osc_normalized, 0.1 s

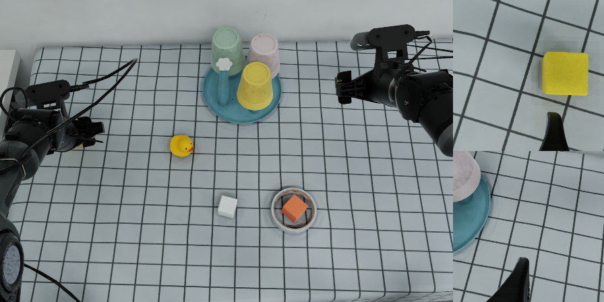R 457 -249 183, 64 6 -77, 9 -100 -1, 82. L 427 304 85, 41 7 -91, 16 -99 -1, 50. Camera 34 29 845, 41 -3 -91, -7 -100 0

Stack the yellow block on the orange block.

[0.000, 0.000, 0.000, 0.000, 0.000, 0.000, -0.66, 0.005, 0.015, -0.008, 0.000, -0.001, 0.006, -0.03]
